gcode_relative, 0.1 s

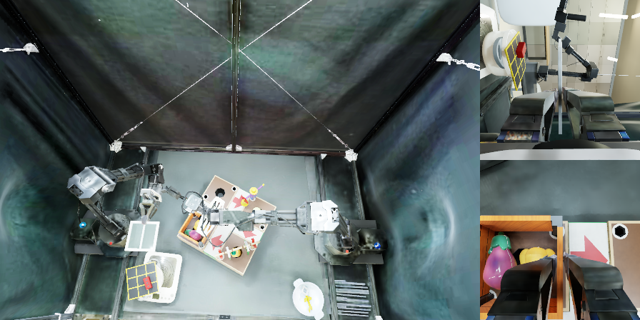R 54 109 134, 22 45 -86, 90 -45 0, 6. L 8 317 202, -100 0 1, 1 0 100, 4. Camera -220 -21 1244, 43 -1 -90, 3 -100 3

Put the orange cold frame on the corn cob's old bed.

T1 G91 G1 X-0.2 Y-0.4 Z10.7 A0.0 B0.0 C0.0 S0.0
T2 G91 G1 X0.0 Y0.0 Z0.0 A0.0 B0.0 C0.0 S0.0
